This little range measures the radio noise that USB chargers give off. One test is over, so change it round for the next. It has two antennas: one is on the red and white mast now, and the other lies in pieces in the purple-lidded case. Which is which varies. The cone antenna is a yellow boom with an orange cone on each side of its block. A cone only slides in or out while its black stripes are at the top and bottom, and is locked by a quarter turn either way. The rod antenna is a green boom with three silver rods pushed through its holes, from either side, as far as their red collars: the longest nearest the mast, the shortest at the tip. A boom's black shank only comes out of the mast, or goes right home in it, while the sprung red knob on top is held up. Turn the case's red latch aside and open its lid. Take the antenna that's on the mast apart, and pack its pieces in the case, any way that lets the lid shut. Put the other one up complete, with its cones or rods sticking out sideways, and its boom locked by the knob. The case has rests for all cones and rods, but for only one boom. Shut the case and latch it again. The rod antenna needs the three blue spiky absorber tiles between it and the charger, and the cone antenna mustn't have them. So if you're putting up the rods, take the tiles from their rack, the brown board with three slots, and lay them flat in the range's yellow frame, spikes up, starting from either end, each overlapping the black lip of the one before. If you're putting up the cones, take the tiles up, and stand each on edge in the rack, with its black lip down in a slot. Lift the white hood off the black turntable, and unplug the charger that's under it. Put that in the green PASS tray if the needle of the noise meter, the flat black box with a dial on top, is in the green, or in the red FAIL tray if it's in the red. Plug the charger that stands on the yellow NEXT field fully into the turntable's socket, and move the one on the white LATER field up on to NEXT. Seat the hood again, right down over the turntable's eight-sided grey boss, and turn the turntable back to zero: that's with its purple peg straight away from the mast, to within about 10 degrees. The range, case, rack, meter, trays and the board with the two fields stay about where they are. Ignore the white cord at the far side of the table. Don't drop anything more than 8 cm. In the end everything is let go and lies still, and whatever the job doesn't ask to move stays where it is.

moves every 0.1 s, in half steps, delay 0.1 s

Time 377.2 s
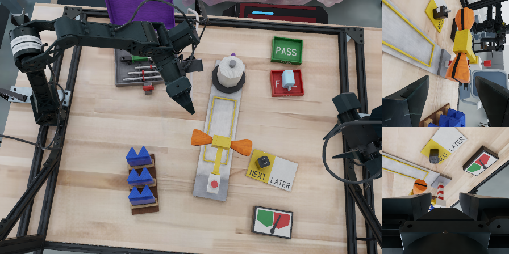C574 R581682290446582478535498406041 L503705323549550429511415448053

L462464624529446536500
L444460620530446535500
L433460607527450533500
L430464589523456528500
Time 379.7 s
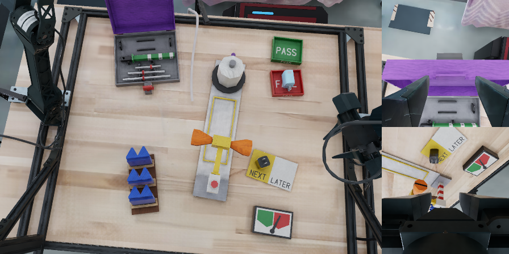C574 R581682290446582478535498406041 L464686413495591541600501509053

L502502501
hold
hold
hold
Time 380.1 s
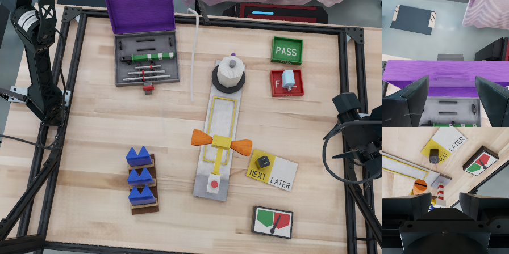C574 R581682290446582478535498406041 L464686413494591542600502509053

hold
L500504500
L500508500
L500510500
L500508500
L499510502
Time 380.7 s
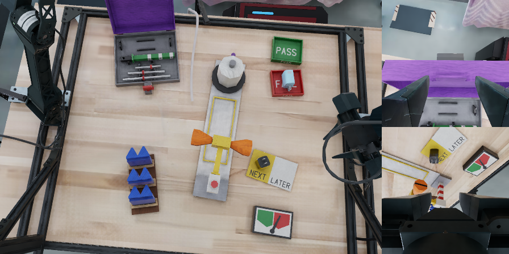C574 R581682290446582478535498406041 L464688413494591542600502509053

L499510502
L499510502
L500508500
L500510500
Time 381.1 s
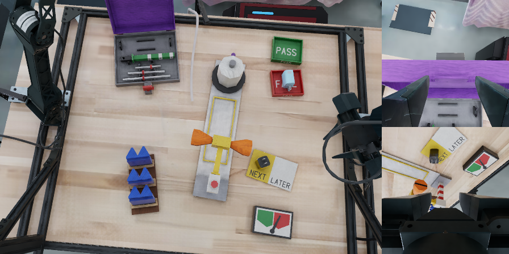C574 R581682290446582478535498406041 L464689413494591542600502509053

L500510500
L500510500
L500508500
L500504500500500500495
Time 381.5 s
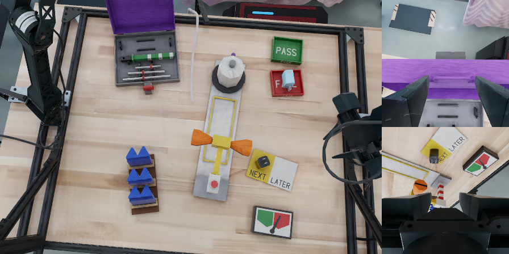C574 R581682290446582478535498406041 L464692413494591542600502509053

L500500500500500500495
L500498500500500500490
L500500500500500500490
L500500500500500500490
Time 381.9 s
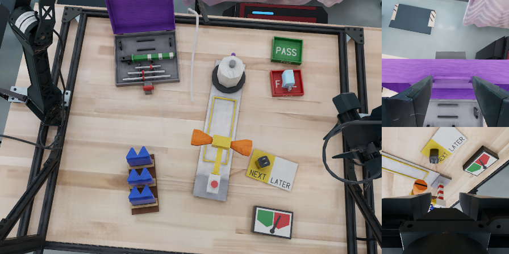C574 R581682290446582478535498406041 L464692413494591542600502509043

L500502500500500500490
L500500500500500500490
L500500500500500500495
L500500500500500500495
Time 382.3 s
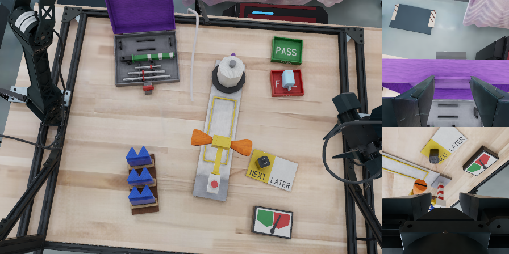C574 R581682290446582478535498406041 L464692413494591542600502509040

L500500500500500500495
L500500500500500500505
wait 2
L502498489
L502494478503500499500
L502492469
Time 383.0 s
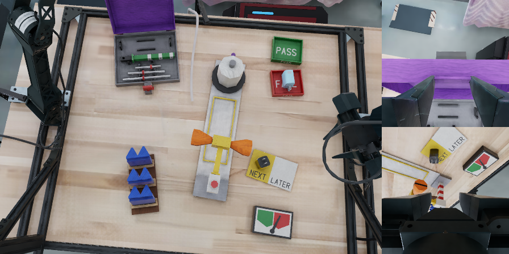C574 R581682290446582478535498406041 L464692413494591542600502509040

L502494469
L503496476502500501500
L501496475
L501496471503500499500
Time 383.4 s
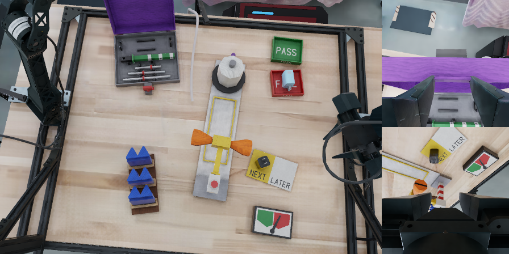C574 R581682290446582478535498406041 L464690407494590544600502509040

L502496469
L502498469502502501500
L502498473
L502500473502500501500
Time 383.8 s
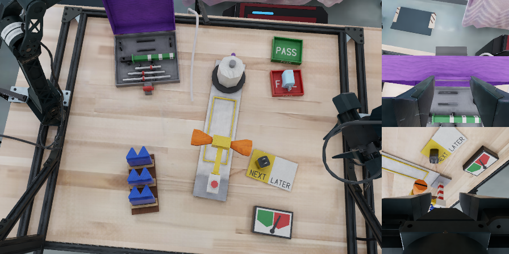C574 R581682290446582478535498406041 L465689402494589546600502509040

L503502472
L502502469503500499500
L502502469
L501504475
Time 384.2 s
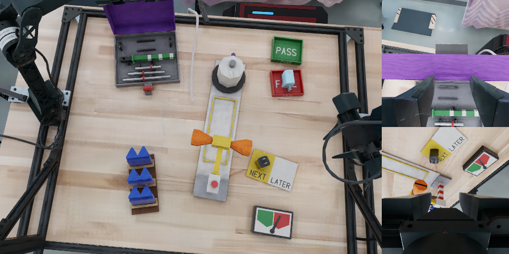C574 R581682290446582478535498406041 L465688397494588548600502510040

L502506473502500501500
L501506471
L502508469502500501500
L502508469503500499500
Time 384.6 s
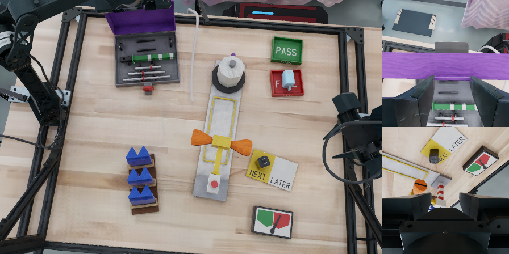C574 R581682290446582478535498406041 L466689391494586550600502509040

L502508473
L501510475502500501500
L502510473
L501514471502500501500
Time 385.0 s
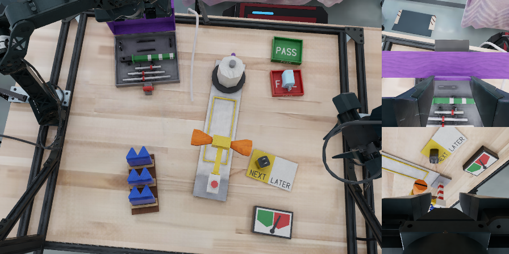C574 R581682290446582478535498406041 L466690385494585552600501509040

L501514471
L501512475
L503514476502500501500
L502516473
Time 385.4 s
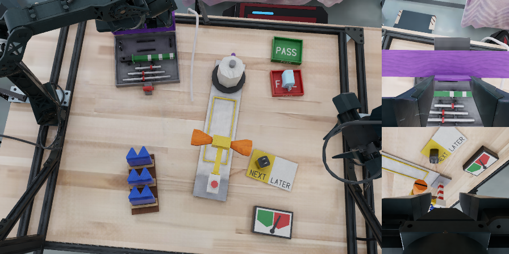C574 R581682290446582478535498406041 L467691380494584553600501509040

L503518472
L503518472502500501500
L500516477
L499516478
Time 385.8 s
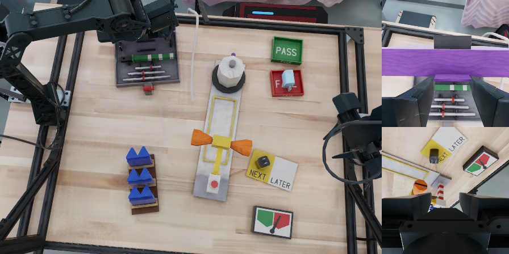C574 R581682290446582478535498406041 L467694375494583555600501510040

L502518478502500501500
L503520476
L501522475502500501500
L501518479
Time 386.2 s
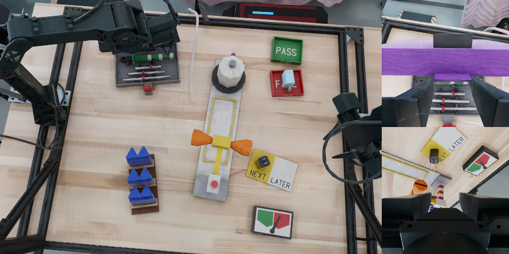C574 R581682290446582478535498406041 L467696371494582556600501509040

L502520480502500501500
L502522480
L502524478503500502500
L502524478
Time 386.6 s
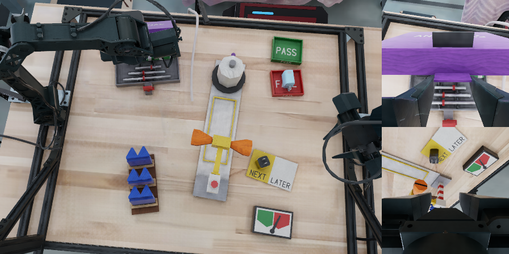C574 R581682290446582478535498406041 L468700366494581558600501509040

L500520481
L500522484502500501500
L501524482
L501528482502500501500
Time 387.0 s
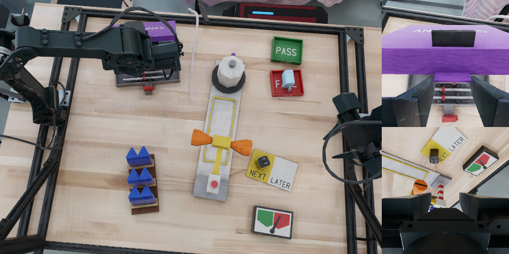C574 R581682290446582478535498406041 L468704362494580559600501509040

L501526482
L500522484503500502500
L501522487
L501526487503500499500
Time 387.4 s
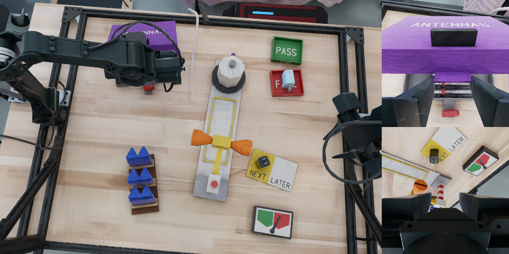C574 R581682290446582478535498406041 L469708359493579561600501509040

L502528485
L502528485502498501500
L500522488503498502500
L500524488
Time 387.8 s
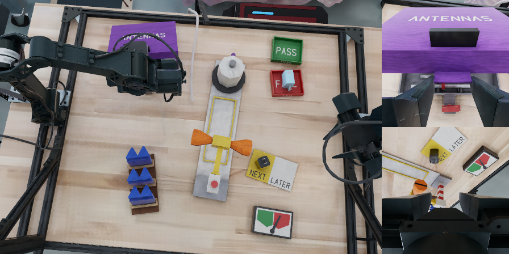C574 R581682290446582478535498406041 L469713356493578562600502509040

L500528488502500501500
L502530489503500499500
L500530488
L500526493502500501500
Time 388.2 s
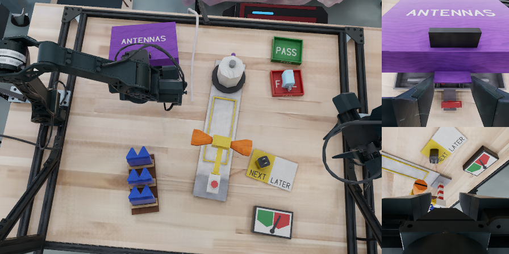C574 R581682290446582478535498406041 L469718353493577564600501509040

L501524494503500502500
L500526493
L499526495
L500524496502500501500
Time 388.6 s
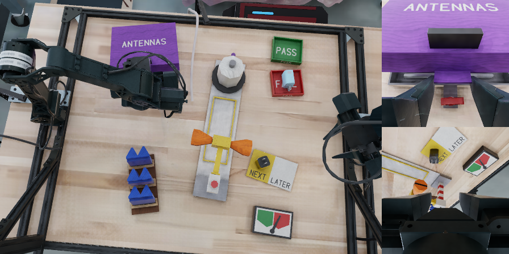C574 R581682290446582478535498406041 L469723352493575565600501509040

L500520496
L500518496
L499514497
L499514497503500499500
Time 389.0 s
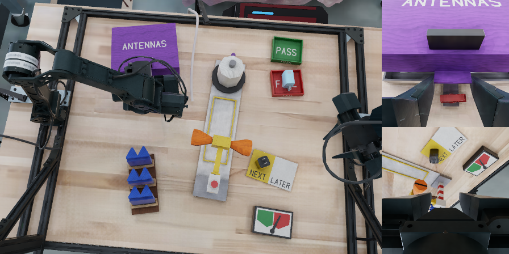C574 R581682290446582478535498406041 L469727351493575566600502509040

L498514499
L498512499
L498512499
L500512500
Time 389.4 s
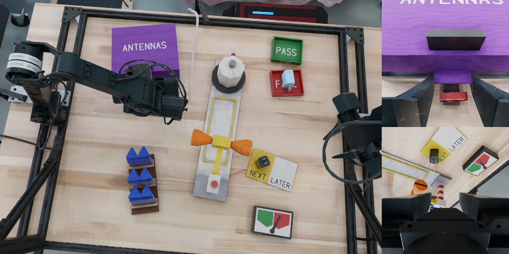C574 R581682290446582478535498406041 L469729351493574567600501509040

L500512500
L498512499
L498510499502500501500
L500510500
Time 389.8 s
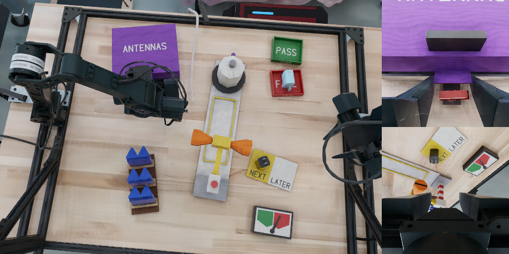C574 R581682290446582478535498406041 L469731351493574567600501509040

L500510500
L498512499
L498512499
L498510499
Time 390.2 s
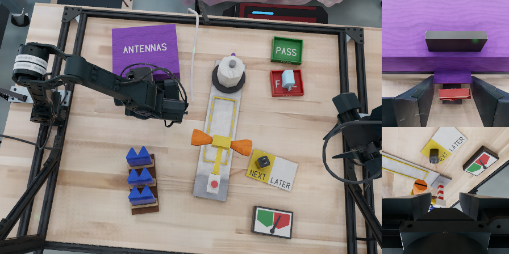C574 R581682290446582478535498406041 L469733351493573568600501509040

L501508498502500501500
L498506499
hold
hold
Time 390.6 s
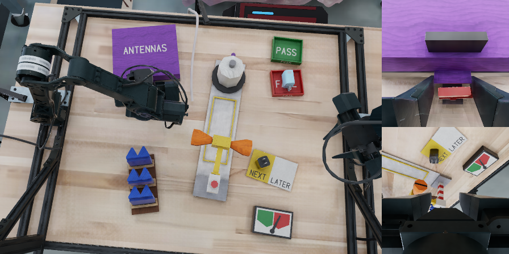C574 R581682290446582478535498406041 L469735351493573568600501509040

hold
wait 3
L499500502500500500514
L500500500500500500513
L500500500500500500509
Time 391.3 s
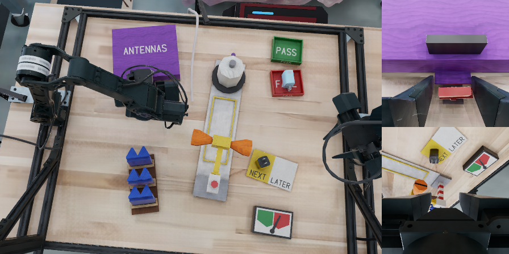C574 R581682290446582478535498406041 L469735351493573568600502509047

hold
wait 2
L499474495
L500448488
L500446488
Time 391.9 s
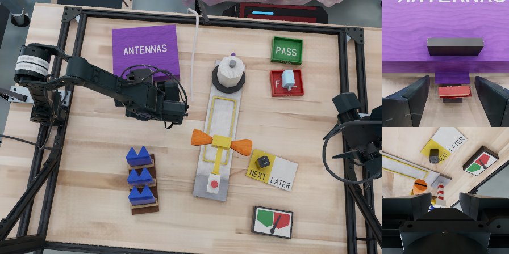C574 R581682290446582478535498406041 L469732350493573568600502509052

L501460491
L500468493500500500495
L500466493498500499495
L499478497498500499490
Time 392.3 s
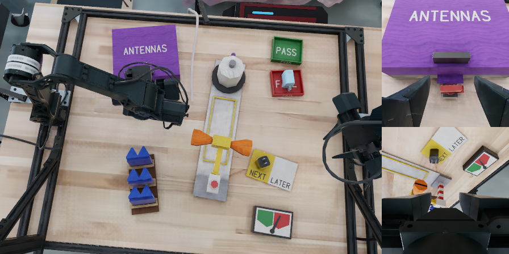C574 R581682290446582478535498406041 L470724348493573568600502509049

L501492498501500498490
L498500499500500500490
L500500500500500500490
L499500502500500500490
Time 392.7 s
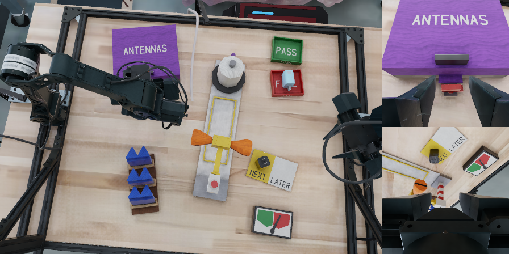C574 R581682290446582478535498406041 L469722348493573568600501509037

L500500500500500500490
L500498500500500500490
L500498500500500500493
hold
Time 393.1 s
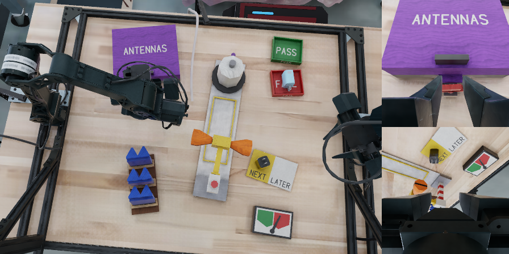C574 R581682290446582478535498406041 L469722348493573568600501509022

hold
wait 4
L499500502498502503500
L499500502495506509500
L499498502492510514500
